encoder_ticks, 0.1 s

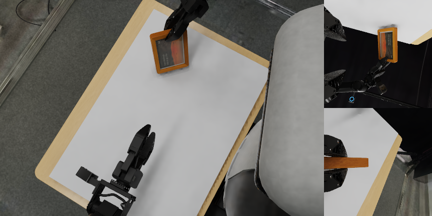R joints -5 -48 20 -82 -34 30 51, 393 -271 150, 26 70 -66, 64 -64 -42, 21. L joints -9 32 -28 -70 93 69 -30, 277 24 204, 7 -99 -14, 25 -12 96, 60. Camera 203 89 1025, 10 -16 -98, -86 -50 0
1991,1497,2271,1110,1658,2385,2629,21,1940,2413,1732,1253,3106,2830,1703,60

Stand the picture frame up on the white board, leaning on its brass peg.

1991,1497,2271,1110,1658,2384,2629,0,1940,2413,1732,1253,3106,2830,1703,60
